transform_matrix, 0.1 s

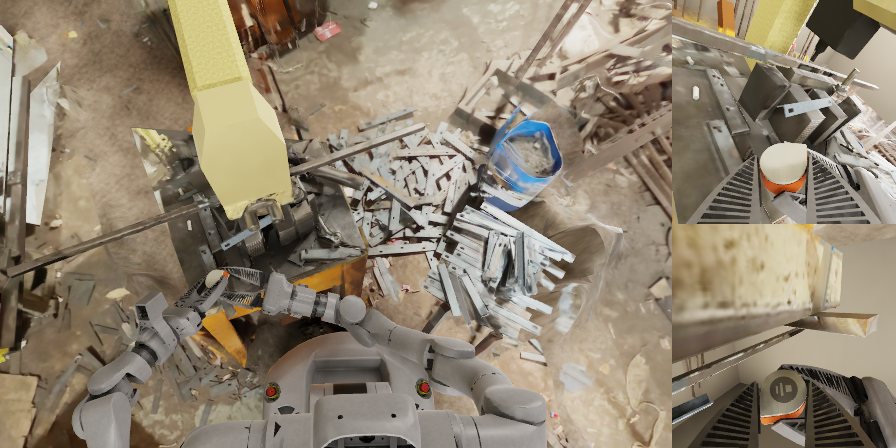R 372 321 83, 21 96 18, -98 20 4, 51. L 369 335 93, 78 -42 -47, -16 -86 49, 50. Camera 28 34 1241, 39 0 -92, -2 -100 0
right matrix: -0.002 -0.978 0.209 0.372 0.187 0.205 0.961 0.321 -0.982 0.041 0.182 0.083; gripper: 0.051
left matrix: 0.610 -0.158 0.776 0.369 0.307 -0.856 -0.416 0.335 0.731 0.492 -0.474 0.093; gripper: 0.050

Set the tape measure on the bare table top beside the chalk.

right matrix: -0.001 -0.978 0.210 0.372 0.187 0.206 0.960 0.321 -0.982 0.040 0.183 0.082; gripper: 0.045
left gripper: 0.041
